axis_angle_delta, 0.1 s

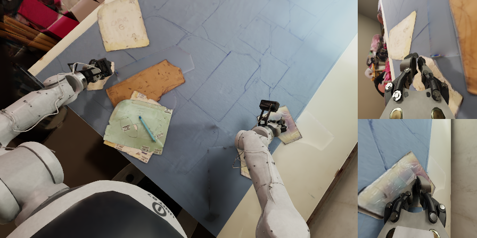R 655 -198 16, 83 -28 -48, 14 -73 67, 0. L 356 560 49, 86 8 -50, -33 -67 -66, 0. Camera 216 22 882, 18 15 -97, 64 -77 0

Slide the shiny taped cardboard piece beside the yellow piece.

right position: -0.9 3.2 -0.7; rotation: 0.27 0.84 0.48 1.1; gripper: 0.1
left position: 0.0 0.0 0.0; rotation: -1.00 -0.01 0.03 0.1
